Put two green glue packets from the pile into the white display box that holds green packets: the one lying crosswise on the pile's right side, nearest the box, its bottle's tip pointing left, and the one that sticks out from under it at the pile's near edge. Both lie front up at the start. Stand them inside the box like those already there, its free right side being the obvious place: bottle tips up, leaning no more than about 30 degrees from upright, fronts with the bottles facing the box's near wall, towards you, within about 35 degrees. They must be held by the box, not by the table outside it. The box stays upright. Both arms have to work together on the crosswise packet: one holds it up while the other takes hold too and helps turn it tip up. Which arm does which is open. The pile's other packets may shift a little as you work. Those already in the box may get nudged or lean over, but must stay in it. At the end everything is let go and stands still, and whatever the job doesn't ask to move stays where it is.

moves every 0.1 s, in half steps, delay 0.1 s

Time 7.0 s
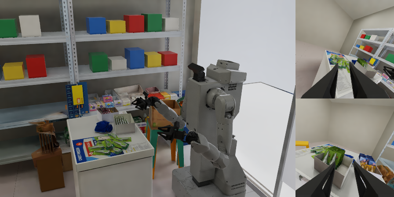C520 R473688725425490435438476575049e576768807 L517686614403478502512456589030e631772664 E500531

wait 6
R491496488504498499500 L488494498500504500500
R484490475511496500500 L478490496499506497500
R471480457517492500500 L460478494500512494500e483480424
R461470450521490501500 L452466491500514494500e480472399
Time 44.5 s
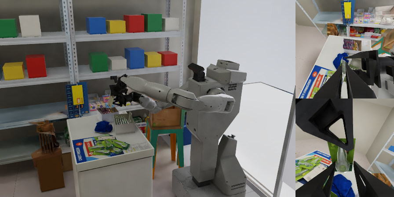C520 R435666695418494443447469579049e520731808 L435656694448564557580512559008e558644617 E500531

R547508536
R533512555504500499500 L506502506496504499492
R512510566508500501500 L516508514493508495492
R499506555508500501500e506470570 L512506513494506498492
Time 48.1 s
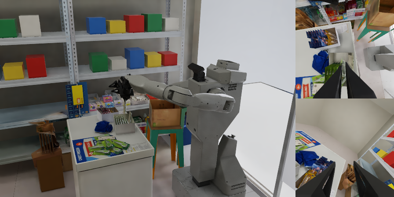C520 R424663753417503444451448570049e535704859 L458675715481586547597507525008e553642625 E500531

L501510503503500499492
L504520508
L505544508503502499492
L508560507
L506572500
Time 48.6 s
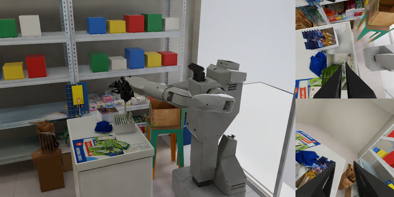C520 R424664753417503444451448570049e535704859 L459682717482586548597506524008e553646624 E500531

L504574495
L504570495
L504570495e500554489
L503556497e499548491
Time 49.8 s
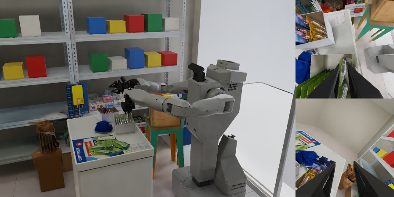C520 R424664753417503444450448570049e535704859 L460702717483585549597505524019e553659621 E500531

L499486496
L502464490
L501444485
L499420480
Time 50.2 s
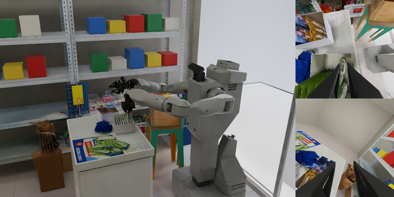C520 R424664753417503444450448570049e535704859 L461698716484586549597505523019e553657621 E500531

L499408478
L502400477
L502396477
L500418481
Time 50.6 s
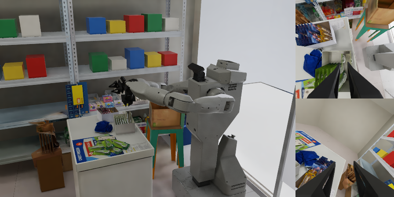C520 R424664753417503444450448570049e535704859 L462681712484585549597505523019e555649620 E500531

L498440487
L499474491
L498494495
hold
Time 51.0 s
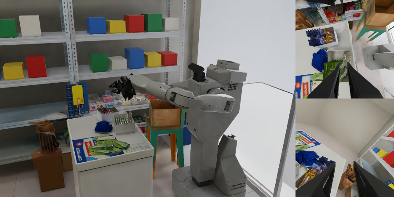C520 R424664753417503444450448570049e535704859 L462672711483585550597506523019e556644620 E500531

hold
hold
hold
hold
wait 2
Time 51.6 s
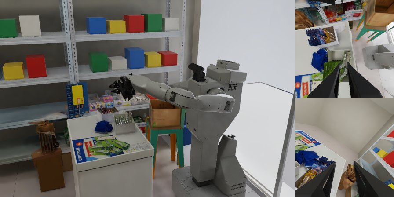C520 R424664753417503444450448570049e535704859 L461673711483585549597506524019e556644620 E500531

hold
hold
hold
hold
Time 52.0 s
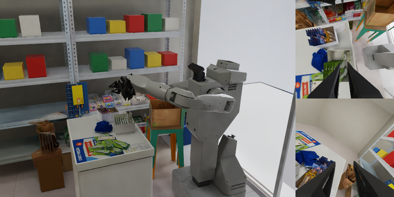C520 R424664753417503444450448570049e535704859 L461673711483585549597506524019e556644620 E500531

hold
hold
hold
hold
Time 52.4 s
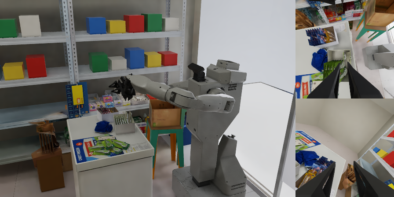C520 R424664753417503444450448570049e535704859 L461673711483585549597506524019e556644620 E500531

hold
hold
hold
hold
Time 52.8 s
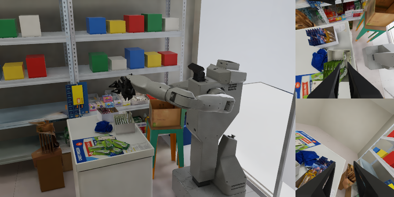C520 R424664753417503444450448570049e535704859 L461673711483585549597506524019e556644620 E500531

done
